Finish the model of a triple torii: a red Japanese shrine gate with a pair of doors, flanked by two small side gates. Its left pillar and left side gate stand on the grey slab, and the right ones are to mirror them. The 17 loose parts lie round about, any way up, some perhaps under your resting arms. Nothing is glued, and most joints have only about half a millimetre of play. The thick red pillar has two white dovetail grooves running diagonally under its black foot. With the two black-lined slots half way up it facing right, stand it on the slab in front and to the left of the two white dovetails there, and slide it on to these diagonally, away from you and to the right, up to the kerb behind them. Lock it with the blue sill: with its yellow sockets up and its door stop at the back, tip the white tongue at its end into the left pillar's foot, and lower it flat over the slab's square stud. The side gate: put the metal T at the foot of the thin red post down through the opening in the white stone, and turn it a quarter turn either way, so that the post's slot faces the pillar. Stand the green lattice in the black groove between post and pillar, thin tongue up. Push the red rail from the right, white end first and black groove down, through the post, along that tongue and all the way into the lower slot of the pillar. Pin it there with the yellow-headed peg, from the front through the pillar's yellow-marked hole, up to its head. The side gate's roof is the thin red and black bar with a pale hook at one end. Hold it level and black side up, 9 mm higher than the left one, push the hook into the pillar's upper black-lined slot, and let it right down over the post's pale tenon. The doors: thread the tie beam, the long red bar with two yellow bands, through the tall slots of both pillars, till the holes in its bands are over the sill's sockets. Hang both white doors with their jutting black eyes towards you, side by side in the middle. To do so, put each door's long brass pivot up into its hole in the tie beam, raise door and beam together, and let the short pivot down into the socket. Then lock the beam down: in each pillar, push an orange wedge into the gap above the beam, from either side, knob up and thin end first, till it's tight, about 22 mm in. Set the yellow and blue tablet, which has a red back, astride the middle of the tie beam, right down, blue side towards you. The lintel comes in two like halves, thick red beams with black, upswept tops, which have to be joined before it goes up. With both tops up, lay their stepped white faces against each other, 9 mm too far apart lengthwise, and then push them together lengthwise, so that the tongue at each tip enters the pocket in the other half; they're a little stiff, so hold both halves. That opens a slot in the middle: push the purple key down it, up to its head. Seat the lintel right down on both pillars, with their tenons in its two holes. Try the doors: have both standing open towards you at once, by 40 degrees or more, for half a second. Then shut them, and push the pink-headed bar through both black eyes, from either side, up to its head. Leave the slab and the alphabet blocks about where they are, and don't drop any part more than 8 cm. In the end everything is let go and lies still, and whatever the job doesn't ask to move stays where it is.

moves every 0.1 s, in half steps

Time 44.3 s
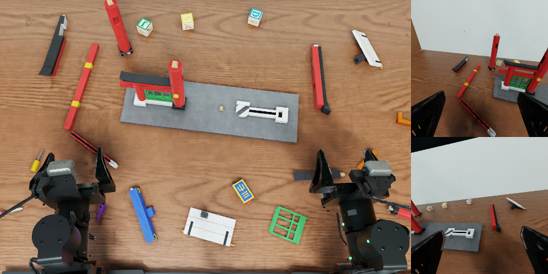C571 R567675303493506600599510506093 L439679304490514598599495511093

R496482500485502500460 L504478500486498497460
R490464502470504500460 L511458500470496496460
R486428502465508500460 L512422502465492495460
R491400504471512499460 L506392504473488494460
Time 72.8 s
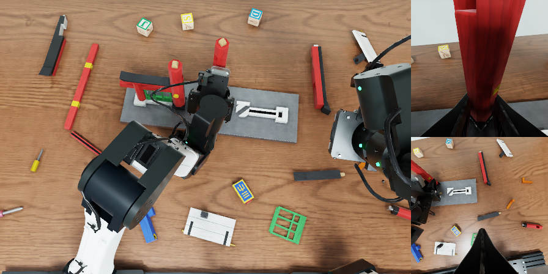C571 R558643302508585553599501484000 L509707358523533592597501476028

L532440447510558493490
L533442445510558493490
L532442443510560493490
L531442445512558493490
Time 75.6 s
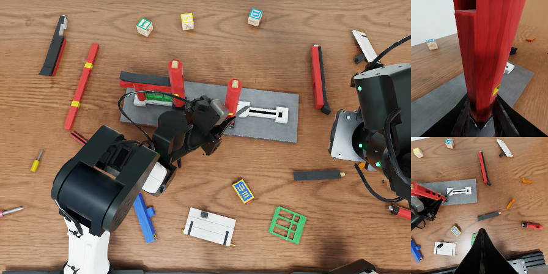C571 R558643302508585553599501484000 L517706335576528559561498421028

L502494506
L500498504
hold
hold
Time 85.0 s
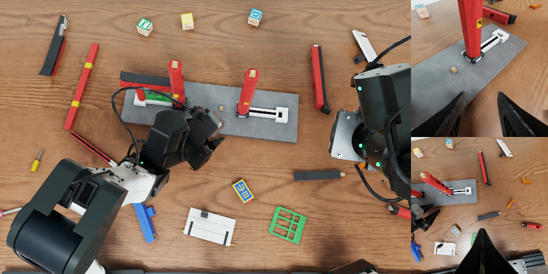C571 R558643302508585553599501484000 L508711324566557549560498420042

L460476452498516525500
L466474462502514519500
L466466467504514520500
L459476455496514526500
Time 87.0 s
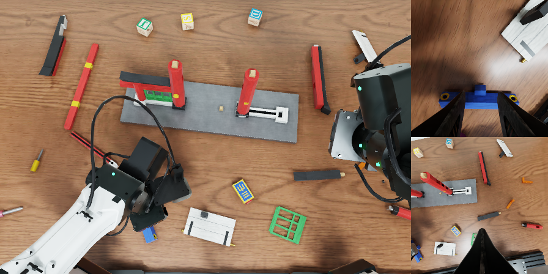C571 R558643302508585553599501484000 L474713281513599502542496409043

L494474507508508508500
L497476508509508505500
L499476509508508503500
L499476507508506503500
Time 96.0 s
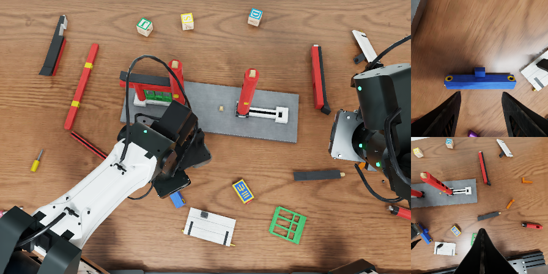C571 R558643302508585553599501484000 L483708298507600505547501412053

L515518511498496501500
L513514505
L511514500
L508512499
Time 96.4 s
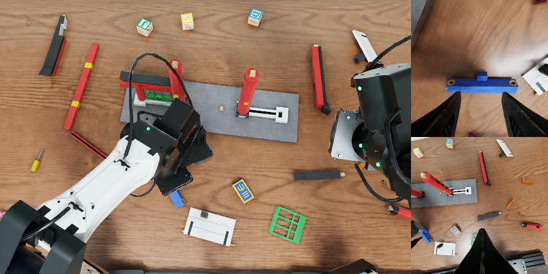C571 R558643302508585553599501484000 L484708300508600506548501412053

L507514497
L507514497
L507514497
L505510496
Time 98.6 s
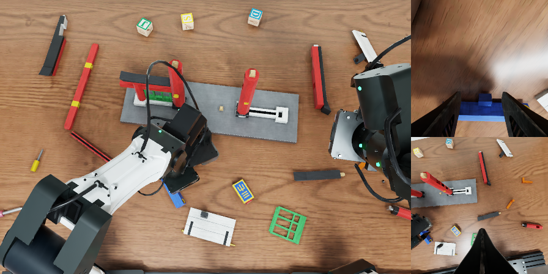C571 R558643302508585553599501484000 L487718303509599507549502413053

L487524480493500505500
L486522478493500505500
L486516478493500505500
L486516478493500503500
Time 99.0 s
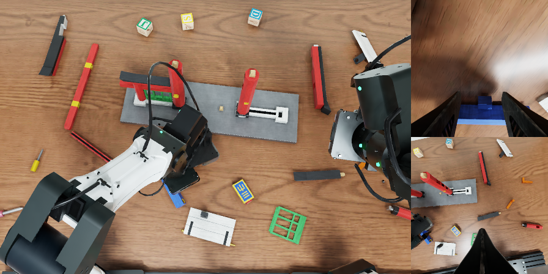C571 R558643302508585553599501484000 L488719302509599507549502413053

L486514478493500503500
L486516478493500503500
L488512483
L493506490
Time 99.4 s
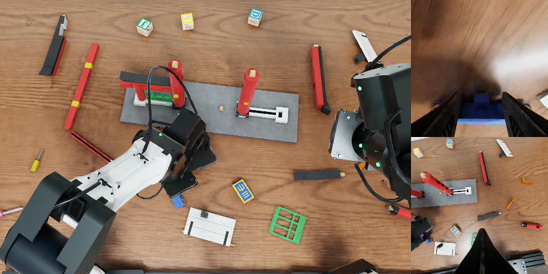C571 R558643302508585553599501484000 L486721300507600504549500413053

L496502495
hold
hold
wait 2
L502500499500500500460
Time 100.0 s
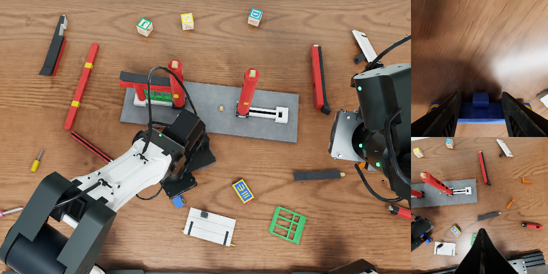C571 R558643302508585553599501484000 L486721300507600504549500413042

L500500500500500500460
L500500500500500500477
L500500500500500500490
L500500500500500500491
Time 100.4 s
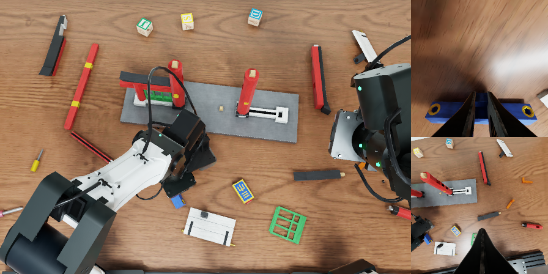C571 R558643302508585552599501484000 L486721300507600504549500413017

L500500500500500500491
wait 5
L500484500
L498470501
L505444511506492493490
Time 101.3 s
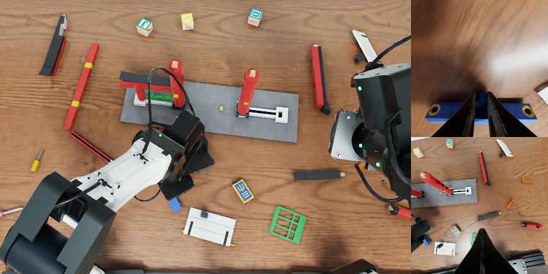C571 R558643302508585552599501484000 L484721297504600500549498413017

L518420532517488484490
L530418555529478470490
L535430566534470464490
L532452560531464461490
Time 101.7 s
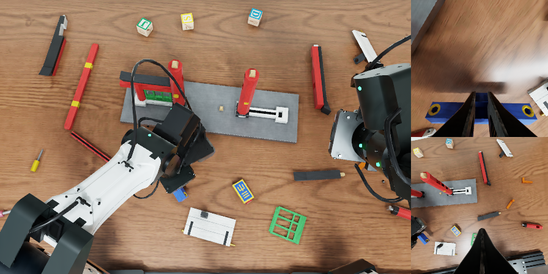C571 R558643302508585552599501484000 L487712304515598514557503418017

L524468542523464462490
L518476532519464464490
L519474533521464463490
L519470535521462463490
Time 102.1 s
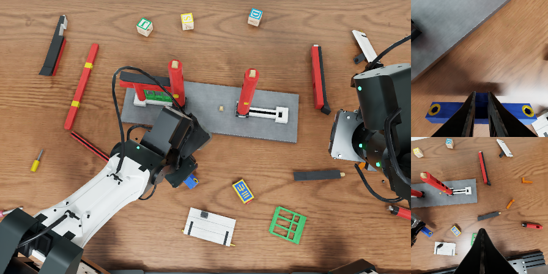C571 R558643302508585552599501484000 L490711310528591531570503429017

L517470534521462463490
L517470534521462463490
L517470534521462463490
L515470535521462463490
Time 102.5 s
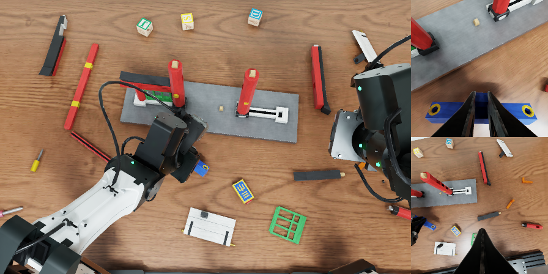C571 R558643302508585552599501484000 L494709316537580547581496442017

L513472536521462463490
L510472535520462465490
L510474535520462465490
L509480535518462466490
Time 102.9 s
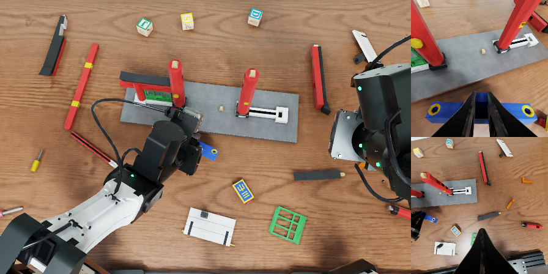C571 R558643302508585552599501484000 L497704322543563565588486455017

L506492534516460467490
L503496533515460470490
L502496534515460470490
L500492535515460470490
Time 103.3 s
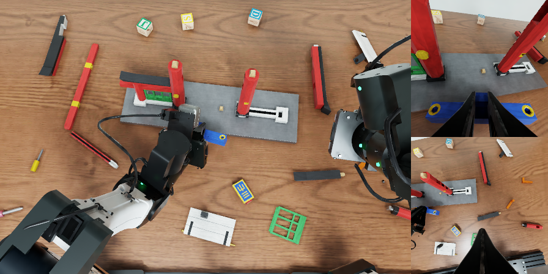C571 R558643302508585552599501484000 L500702328541547578591475468017

L500492535516458467490
L500494535517460469490
L497496534515460470490
L495496539514464477490
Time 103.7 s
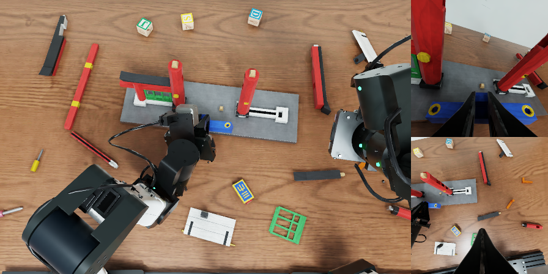C571 R558643302508585552599501484000 L501703332533534588591463480017

L501488548515466478490
L505480557515474485490
L507478558515480489490
L509482553513488494490
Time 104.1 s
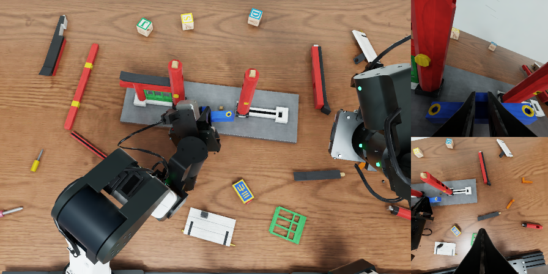C571 R558643302508585552599501484000 L502704338525528593591459488017

L512486547510492498490
L507484536508494499490
L504484535508494499490
L502488534509494501490
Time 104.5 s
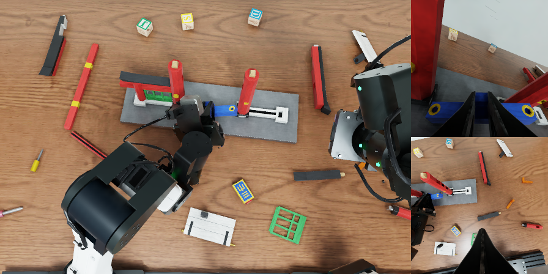C571 R558643302508585552599501484000 L503705341524527593590459488017

L502492536508494503490
L502488530508496503490
L503484532509496501490
L503486532507496501490
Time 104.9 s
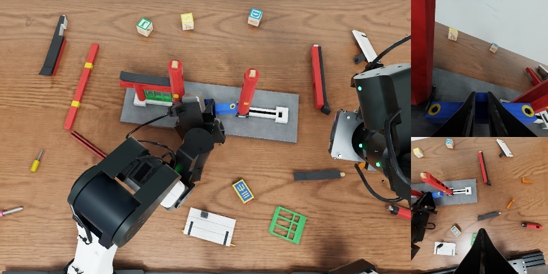C571 R558643302508585552599501484000 L504706343524527593591460489017

L503490533507496501490
L501490528507496501490
L501490523507496501490
L500490520507498501490
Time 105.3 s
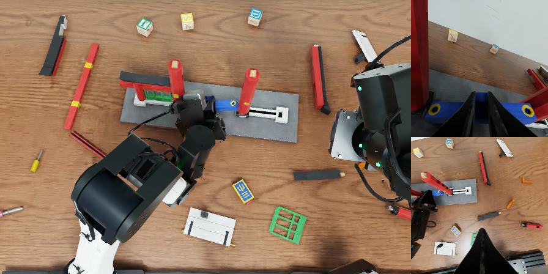C571 R558643302508585552599501484000 L504706345523527594592461489017

L501488517506498499490
L501488517
L501488517
L500488515
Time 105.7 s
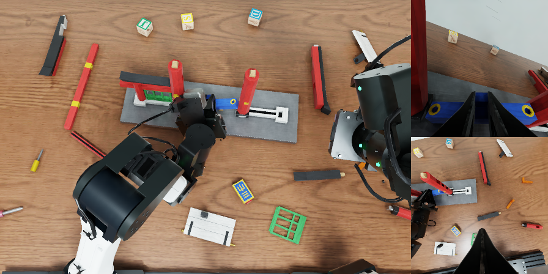C571 R558643302508585552599501484000 L504706346522526594592462489018

L501490508
L501490506
L501494502
hold
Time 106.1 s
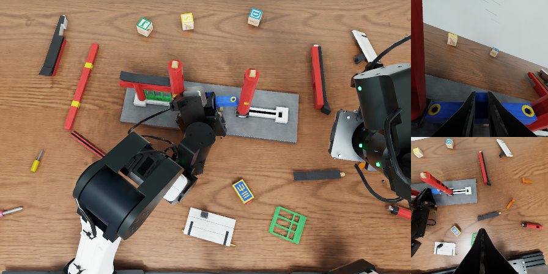C571 R558643302508585552599501484000 L504705347522524594592462489018

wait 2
L502500499502498504490
L504502498502498506490
L506504498503498507490
L505510496501498508490
L503512497501498508490
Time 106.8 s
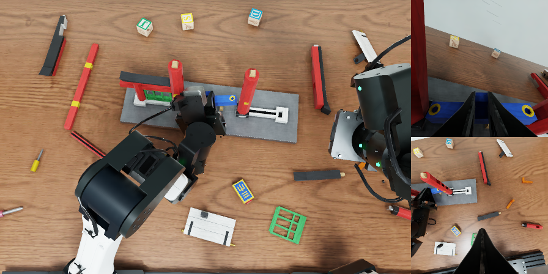C571 R558643302508585552599501484000 L503706348520524595593464490018

L504510494501500508490
L500510496500500511490
L498508496500500511490
L496506500499500509490
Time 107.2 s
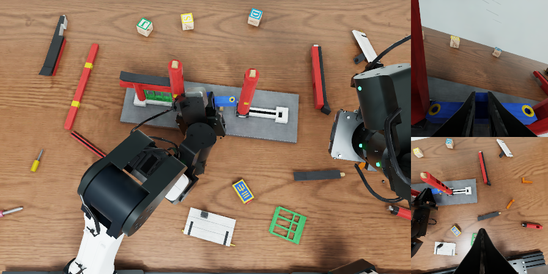C571 R558643302508585552599501484000 L504707348519524595594468489018

L497506499501500506490
L497506499
L495506498
L493506499
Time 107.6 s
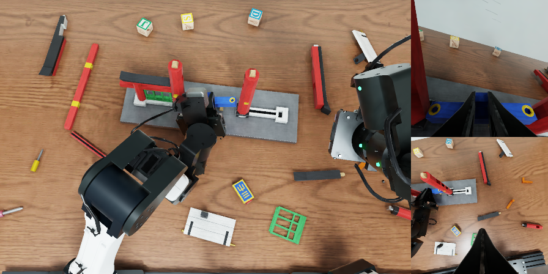C571 R558643302508585552599501484000 L504707348519524595594469488018

L493504499
L493504499
L493504499
L493504499
L493504499
L495504498
L495504498
L493504499
L495504498
L495504498
L493504499
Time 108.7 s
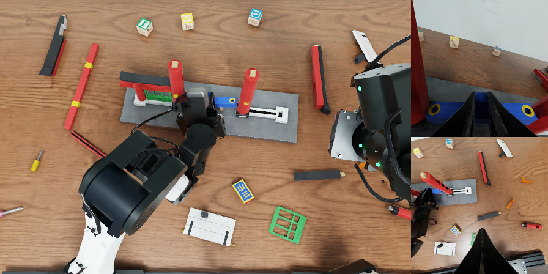C571 R558643302508585552599501484000 L504707348520524595595470488018

L493504499
L494504501
L496504500
L496502500
L496502500
L496502500
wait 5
L502504499501498506490
L504506498501498513490
L506510498502498519490
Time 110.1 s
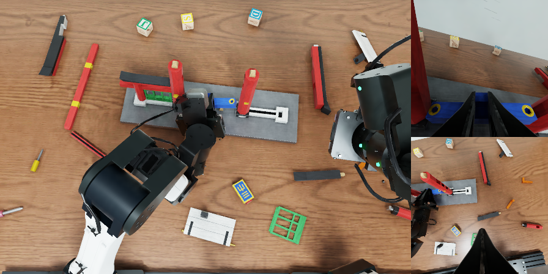C571 R558643302508585552599501484000 L504707347520524595595472487018

L506512498502498525490
L506514499503496527490
L506514499504496529490
L506516499504496531490
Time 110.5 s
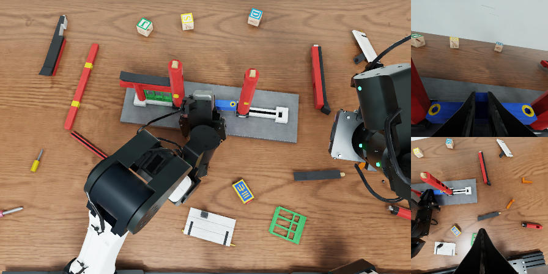C571 R558643302508585552599501484000 L504709347517525595598484487018

L508516499504496531490
L509516501504496531490
L511516500504496529490
L508512499502496521490
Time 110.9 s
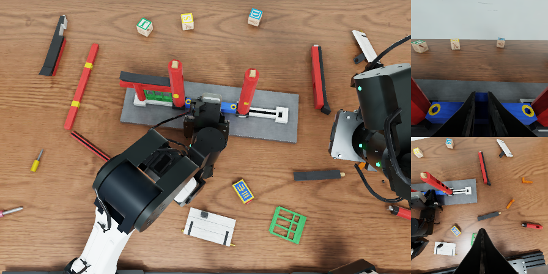C571 R558643302508585552599501484000 L505711347513525596599497487018

L506508499502498514490
L506506499499500509490
L506506498501500508490
L506504498501500506490
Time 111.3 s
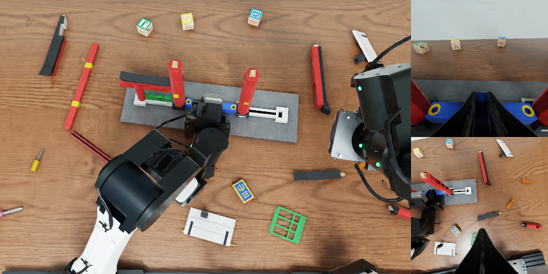C571 R558643302508585552599501484000 L505711347512525596599500488018

L506506498501500506490
L506504498
L506504498
L506504498
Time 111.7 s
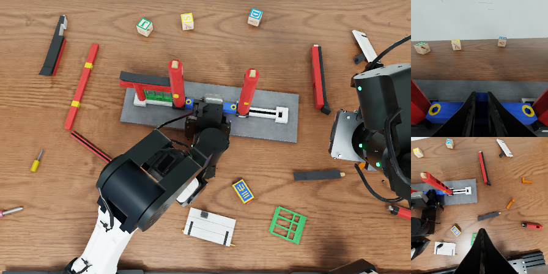C571 R558643302508585552599501484000 L505712347511524596599500488017

L506504498
L504504498
L502504499
hold
hold
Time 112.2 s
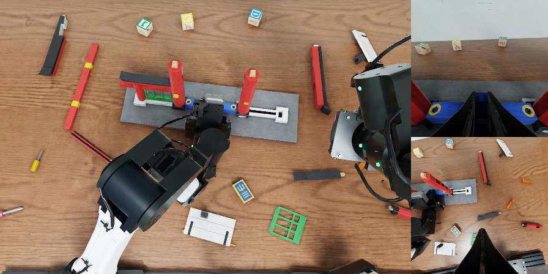C571 R558643302508585552599501484000 L505712347511524596599501489017

L502504499
hold
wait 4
L502502499498502501516
L502502499498502501516
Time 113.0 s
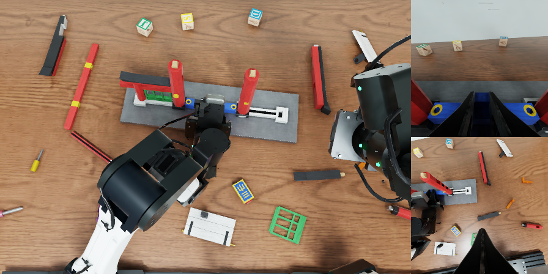C571 R558643302508585552599501484000 L505711348508524597599505490026

L506502498498502496511
L514502496496506491500
L514504496495506489500
L513504499497506488500
L511500500498506490500
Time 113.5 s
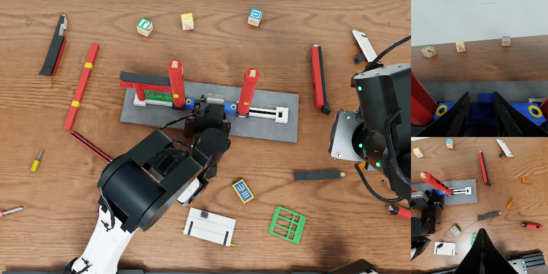C571 R558643302508585552599501484000 L504711348507523597599507491032

L512504497496506491500
L512502497496506491500
L512500497499506492500
L512500497498506496500
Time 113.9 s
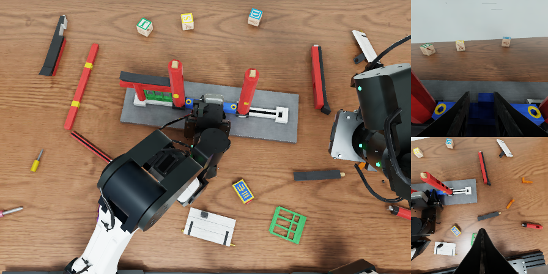C571 R558643302508585552599501484000 L504712348507524597600503492032

L510500498499506498500
L508500499
L508500499
L506502499
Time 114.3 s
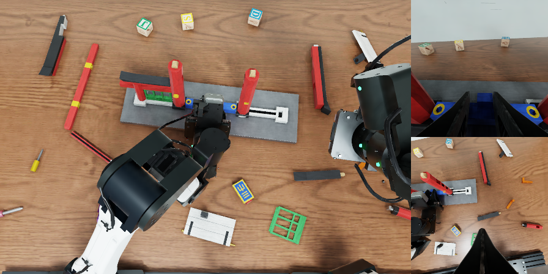C571 R558643302508585552599501484000 L504712348508524597600503491032

L506500499
L506500498
L504500498
hold
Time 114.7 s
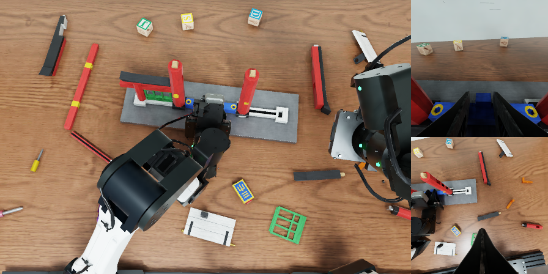C571 R558643302508585552599501484000 L505712348509524597599502490032

hold
R512510497498508505540 L499498487
R523522492493516509540 L496494476499500498500
R536542487490526517536 L493490464
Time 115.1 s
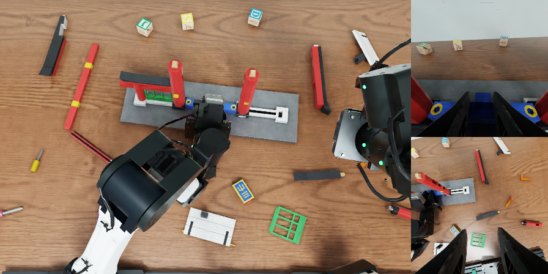C571 R561645302509586550598502479042 L505712346510525596599502489032

R542552480487532525515 L491488454
R543556477487534530507 L476476445500502500500
R536558478486534532500 L462466438500502500500
R527552482489530531500 L443446444501502497500
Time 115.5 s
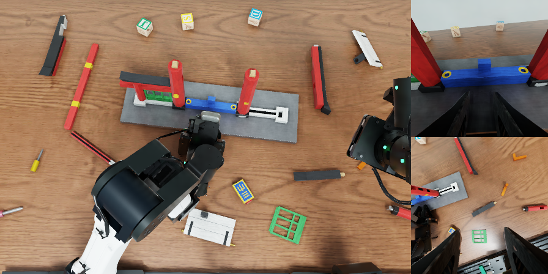C571 R570654298508591541591510459053 L501716335514533593598506483032

R522546484490526528500 L440412461509502490500
R518540486491522525500 L438402468512504488500
R509528490495516519500 L447422483511500491500
R509528492495516519500 L446430482510502493500
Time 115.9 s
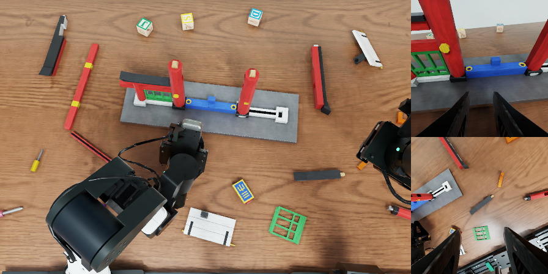C571 R575660296505593536583516447053 L493709328520535591597503478032

R515530489495518519500 L441428475509504496500
R522536486493522520500 L430420469509504496500
R513528490496514517500 L452424484513502494500
R512528493496514517500 L452426486515506494500
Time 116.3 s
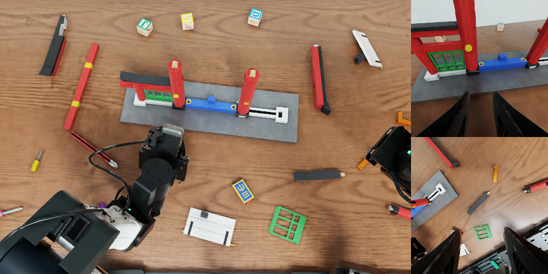C571 R579664294502595532575520437053 L484704322524539589596502473032

R516532491495518519500 L442432481510508498500
R521538489492522521500 L430424473510508498500
R512530493494514518500 L457422486517508495500
R514534496493514518500 L458422488518512497500
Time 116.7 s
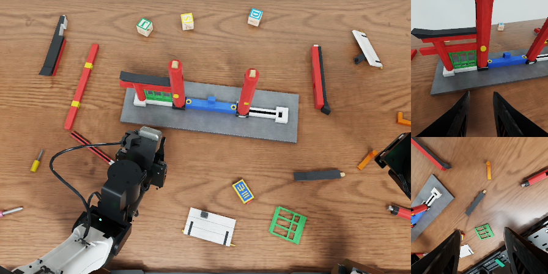C571 R583668292498596529565523428053 L475698317528542586595501469032

R517538495493516518500 L445434484509514501500
R523544492490520522500 L434420483513514501500
R513534494493514518500 L463416494522516499500
R513534494493514518500 L466406506524520501500
